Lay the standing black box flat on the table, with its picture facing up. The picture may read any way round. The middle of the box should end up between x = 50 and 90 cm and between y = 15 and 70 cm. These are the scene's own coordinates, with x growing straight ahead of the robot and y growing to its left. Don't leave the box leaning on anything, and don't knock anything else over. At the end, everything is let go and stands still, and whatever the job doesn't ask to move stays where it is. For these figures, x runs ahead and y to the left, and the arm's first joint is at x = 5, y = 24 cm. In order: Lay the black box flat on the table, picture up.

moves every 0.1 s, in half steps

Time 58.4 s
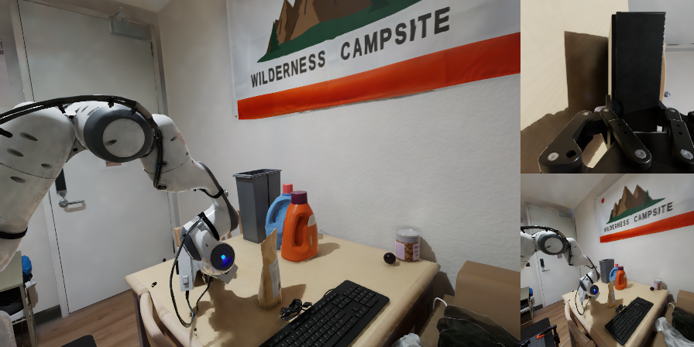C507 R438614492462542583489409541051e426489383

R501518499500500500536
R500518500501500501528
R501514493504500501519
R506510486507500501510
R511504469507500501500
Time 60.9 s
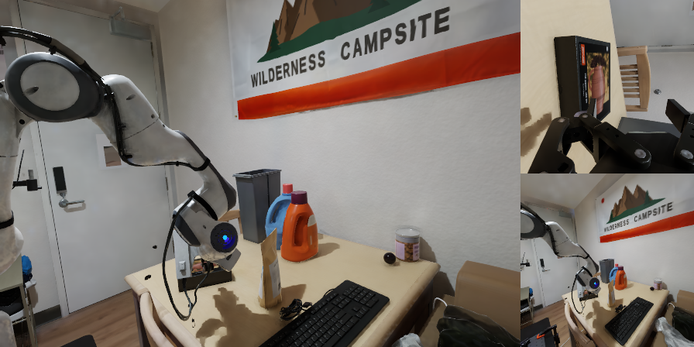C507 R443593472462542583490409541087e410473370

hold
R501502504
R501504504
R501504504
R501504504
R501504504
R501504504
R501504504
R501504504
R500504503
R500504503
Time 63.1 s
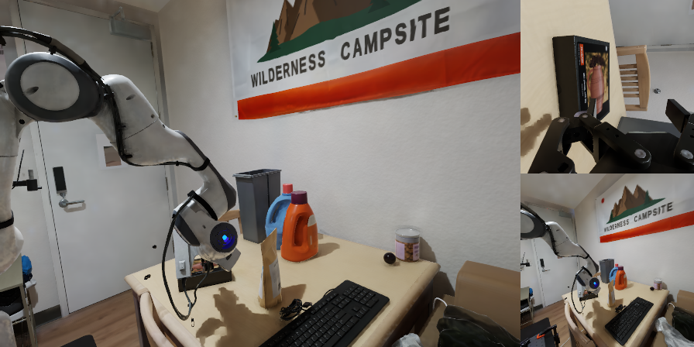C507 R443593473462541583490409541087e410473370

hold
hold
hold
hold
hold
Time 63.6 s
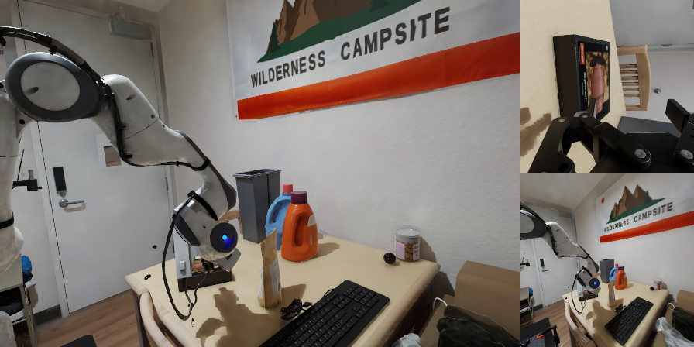C507 R443593473462542583490409541087e410473370

done
